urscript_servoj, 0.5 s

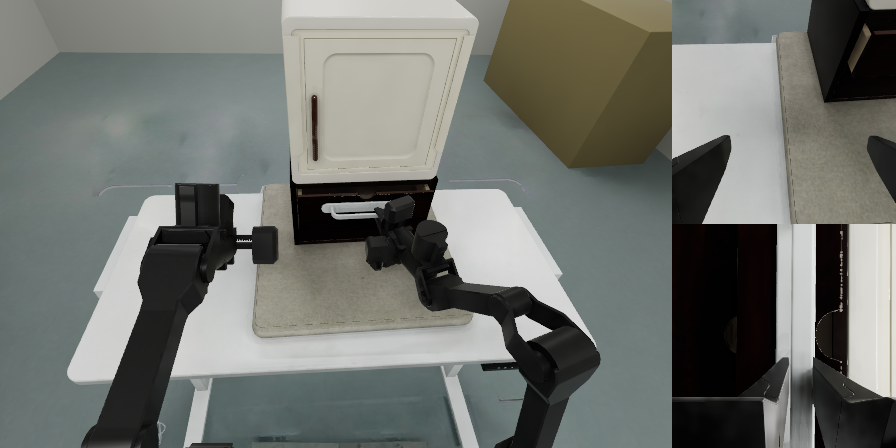R joints 21 108 58 48 -6 -90, 505 -41 199, 90 44 -3, 3 1 100, 11. L joints 1 69 72 -43 1 -1, 349 252 272, 77 -1 -64, 1 -100 2, 86. Camera -101 74 778, 70 -2 -71, 0 -100 3
servoj([0.3668, 1.8884, 1.0196, 0.8369, -0.0964, -1.5722]) # right
rq_move(224) # right
servoj([0.0117, 1.1996, 1.2653, -0.7564, 0.0160, -0.0148]) # left
rq_move(0) # left

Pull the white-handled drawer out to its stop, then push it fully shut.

servoj([0.3909, 1.7942, 0.8870, 0.8710, -0.0694, -1.5683]) # right
rq_move(255) # right
